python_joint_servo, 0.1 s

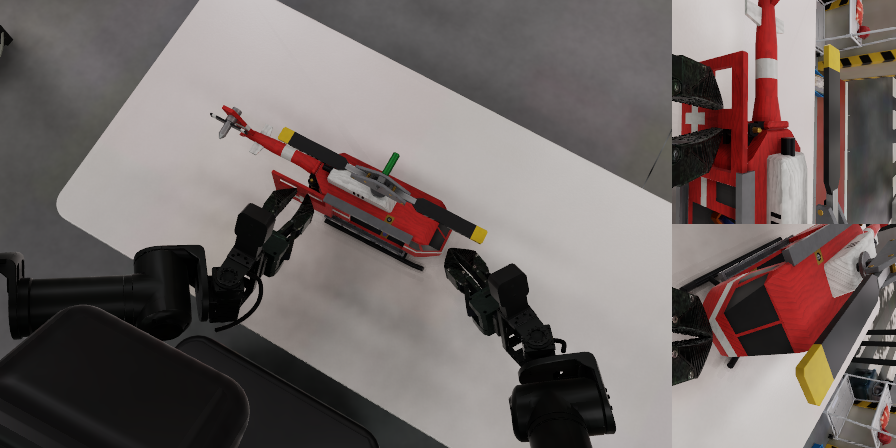R joints -37 -44 78 -60 -46 -15 25, 486 -178 61, 45 68 -57, 84 -55 0, 0. L joints -5 30 -55 -97 41 1 52, 436 103 94, 87 3 -50, 3 -100 0, 17. Camera 168 -121 1179, 23 13 -97, 49 -87 0
right.servo_j([-0.646, -0.770, 1.355, -1.050, -0.803, -0.262, 0.434])
right.gripper.move(0.000)
left.servo_j([-0.090, 0.517, -0.968, -1.692, 0.716, 0.014, 0.915])
left.gripper.move(0.017)

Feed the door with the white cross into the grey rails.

right.gripper.move(0.001)
left.servo_j([-0.093, 0.507, -0.972, -1.687, 0.713, 0.016, 0.918])
left.gripper.move(0.000)
